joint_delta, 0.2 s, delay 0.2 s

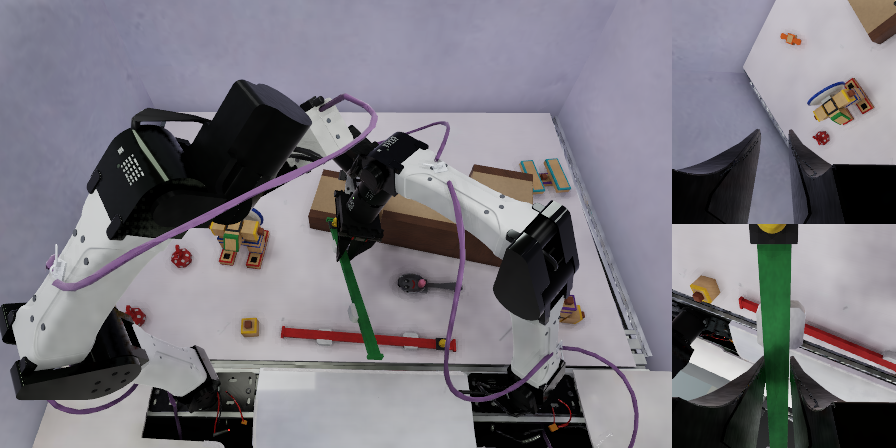R joints 45 115 105 -68 -20 43, 232 34 145, -10 37 -92, 5 -92 -38, 18. L joints -56 84 122 -85 -39 23, 245 160 411, 82 -8 -57, -53 -50 -69, 22. Camera -110 32 836, 51 2 -86, 1 -100 -2

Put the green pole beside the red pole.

R553526512497513336482 L499504497507503499499
